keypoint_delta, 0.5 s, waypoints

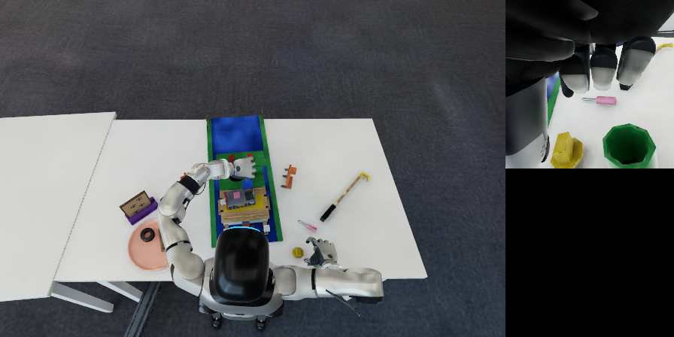R 208 1038 299, -40 91 11, -16 5 -99, 52, tips -17 -65 127, -16 -131 125, -1 -83 78, 13 -85 73, 29 -88 66. L -11 949 546, 2 98 18, 99 -5 15, 0, tips 24 85 127, 20 97 126, 19 80 82, 32 83 74, 44 86 63. Camera 1119, 2 86 51, 100 -2 0

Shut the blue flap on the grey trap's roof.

R452517530533520476561512465t500500500i500500500 L520521463491498513491497514i500500500
